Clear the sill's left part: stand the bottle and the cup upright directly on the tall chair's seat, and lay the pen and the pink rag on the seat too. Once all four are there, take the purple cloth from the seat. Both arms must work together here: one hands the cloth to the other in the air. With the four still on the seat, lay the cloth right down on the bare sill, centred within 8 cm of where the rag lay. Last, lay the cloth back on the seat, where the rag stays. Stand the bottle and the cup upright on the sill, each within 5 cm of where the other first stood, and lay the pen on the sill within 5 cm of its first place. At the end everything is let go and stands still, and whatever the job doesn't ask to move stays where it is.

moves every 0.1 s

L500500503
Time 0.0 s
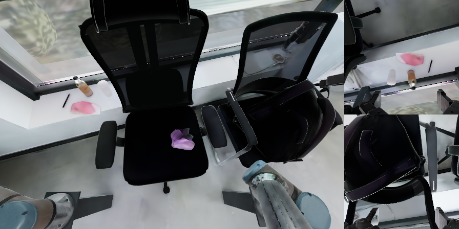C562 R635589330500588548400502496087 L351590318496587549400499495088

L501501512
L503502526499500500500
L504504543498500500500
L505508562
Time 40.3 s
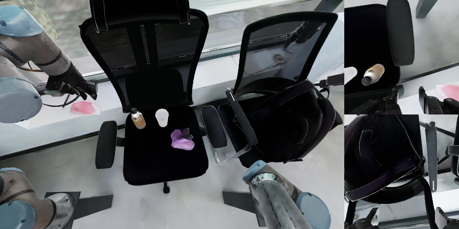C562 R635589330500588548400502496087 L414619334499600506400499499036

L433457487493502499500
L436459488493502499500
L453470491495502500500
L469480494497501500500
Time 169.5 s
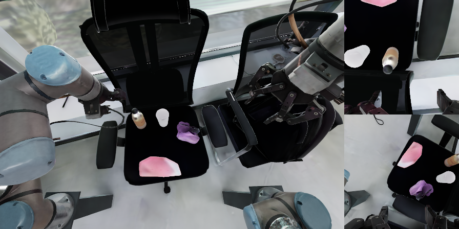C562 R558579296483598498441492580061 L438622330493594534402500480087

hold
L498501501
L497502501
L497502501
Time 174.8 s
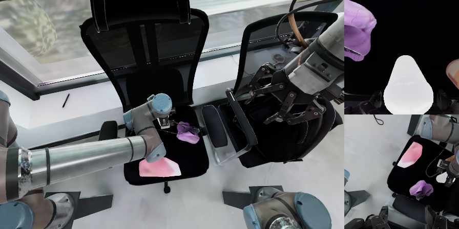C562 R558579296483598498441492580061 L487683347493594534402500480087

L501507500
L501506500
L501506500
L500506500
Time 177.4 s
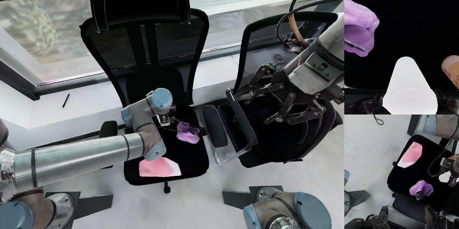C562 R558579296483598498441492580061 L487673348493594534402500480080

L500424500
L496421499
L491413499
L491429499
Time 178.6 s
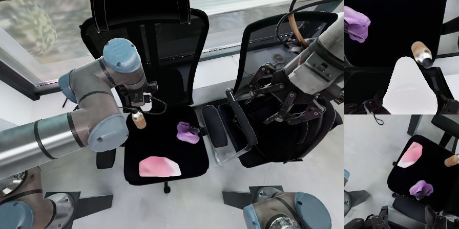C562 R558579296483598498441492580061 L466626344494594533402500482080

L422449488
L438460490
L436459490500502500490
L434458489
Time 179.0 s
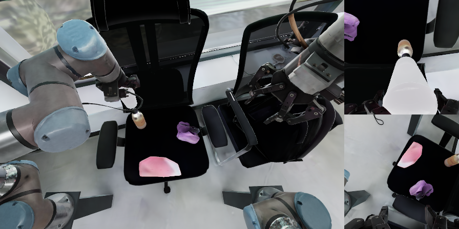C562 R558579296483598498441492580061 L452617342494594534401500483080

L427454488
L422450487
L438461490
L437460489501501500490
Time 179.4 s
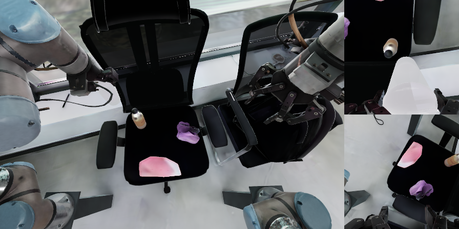C562 R558579296483598498441492580061 L433605339494594534401500484080

L434459489
L427454488
L421450487500502500490
L438460490
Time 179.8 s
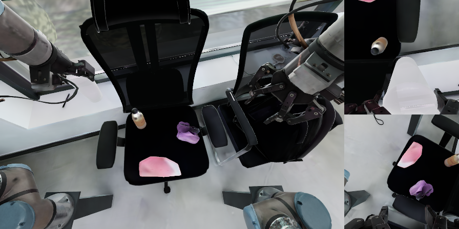C562 R558579296483598498441492580061 L417595337495594534401500485080

L437458489
L435457488
L428453488
L442462490
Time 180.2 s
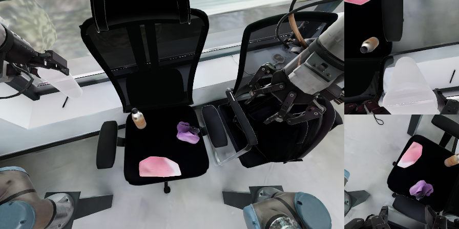C562 R558579296483598498441492580061 L401586334495594534401500486080

L439459489501501499490
L442461489
L441461489
L455469491
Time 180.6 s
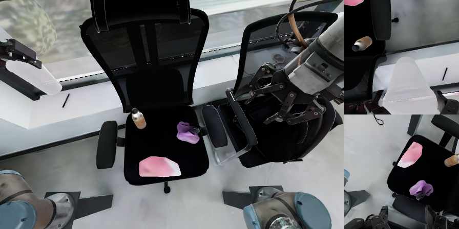C562 R558579296483598498441492580061 L387577332496594534401500487080

L469479494
L482487496
L490492497
L495495498
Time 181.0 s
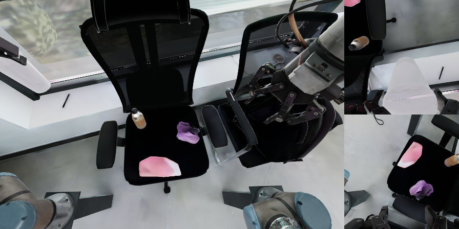C562 R558579296483598498441492580061 L382573331496594534401500487080

L497496498
L498497498
L499498499
hold
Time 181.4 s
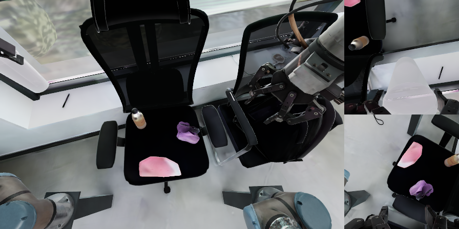C562 R558579296483598498441492580061 L381573331496594534401501487080

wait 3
L502503505
L505508518
L509518539
L511531565499500500490
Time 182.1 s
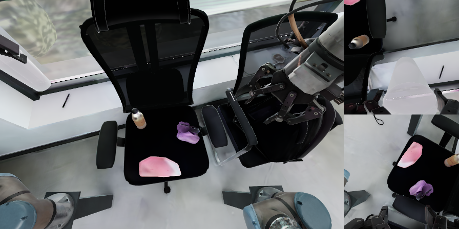C562 R558579296483598498441492580061 L382574335496594534401501487080

L511547591
L506566615
L503557595
L494575608499500500490
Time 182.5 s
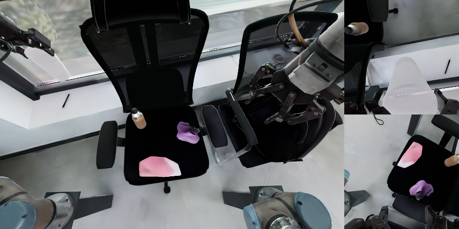C562 R558579296483598498441492580061 L384585355496594534401500487080

L482594619
L482580597
L468602608
L473579578
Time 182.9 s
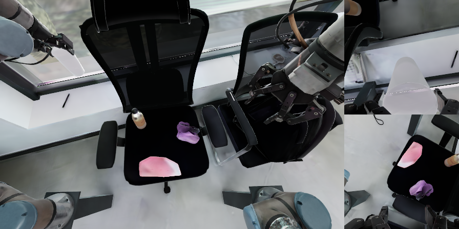C562 R558579296483598498441492580061 L380607383496594533401500487080

L458604589
L465581566
L448610576
L458586556
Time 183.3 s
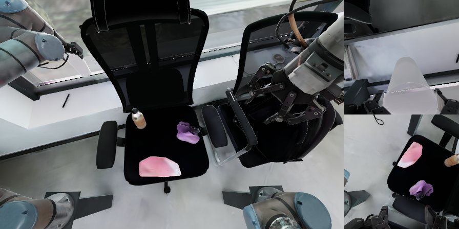C562 R558579296483598498441492580061 L371629402496594533401500487080

L441614563
L453589546
L437615549
L450589535
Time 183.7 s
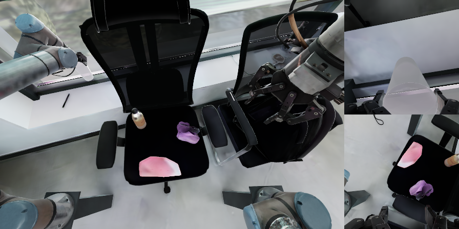C562 R558579296483598498441492580061 L360650413496594533401500487080

L436612534
L450586523
L438604521
L432613515501501500490
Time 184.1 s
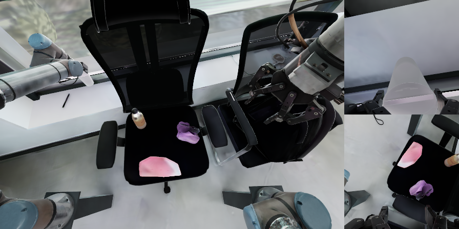C562 R558579296483598498441492580061 L347673421496594533401500487080

L445592510
L444593505
L451583501
L460568499
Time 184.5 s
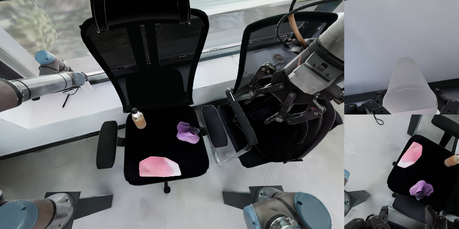C562 R558579296483598498441492580061 L331699423496594534401501488080

L471548498
L482530498
L491516499
L495509499
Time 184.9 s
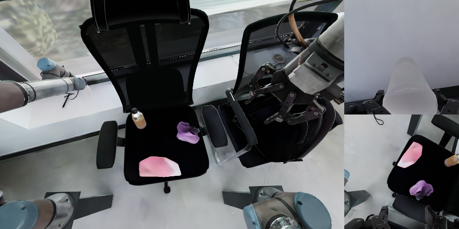C562 R558579296483598498441492580061 L326708423496594534401501488080

L498504500
hold
hold
L502498500
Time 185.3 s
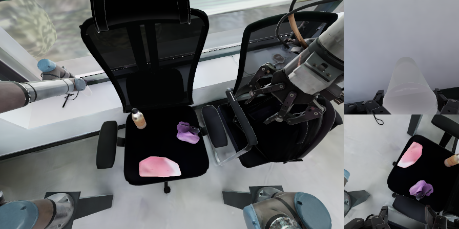C562 R558579296483598498441492580061 L325709423496594534401501488080

L502497500
L502498500
L502498500
L502498500
L501498500
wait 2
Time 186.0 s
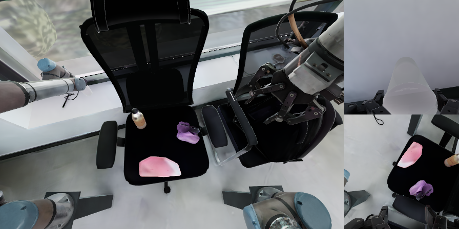C562 R558579296483598498441492580061 L326709423496594534401501488080

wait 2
L499502500
L499503500
L499503500
L499504500
L499505500
L499506500
L499506500
L499506500
L499506500
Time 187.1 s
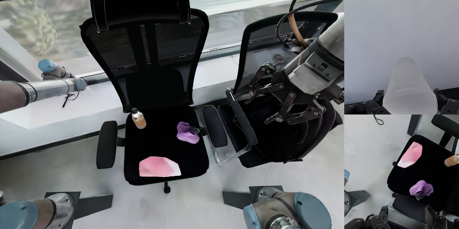C562 R558579296483598498441492580061 L326710423496594534401501488080

L499506500
L499506500
L500506500
L500500500
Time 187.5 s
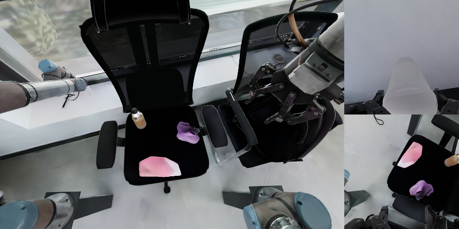C562 R558579296483598498441492580061 L325710423496594534401501488080

hold
L500499500
L500498500
L500497500
L500497500
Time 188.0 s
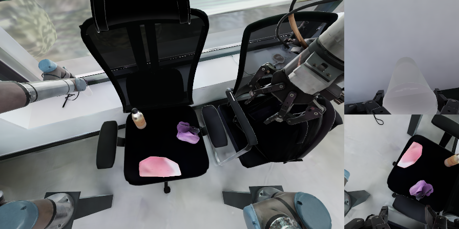C562 R558579296483598498441492580061 L325710423496594534401501488080

L500497501
L500498501
L500498501
L500498501
L500498501
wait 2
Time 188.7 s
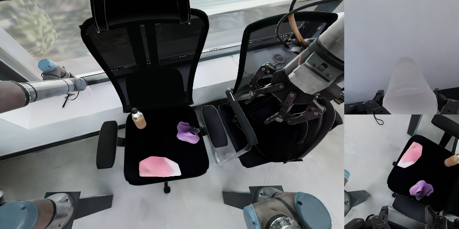C562 R558579296483598498441492580061 L325709423496594534401501488080

hold
hold
L500501500500500500514
L500501500500500500508
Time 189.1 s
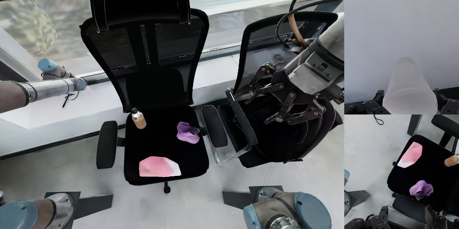C562 R558579296483598498441492580061 L325709423496594534401501488080

L500500500500500500508
L500500500500500500508
L500486500500500500508
L500471500
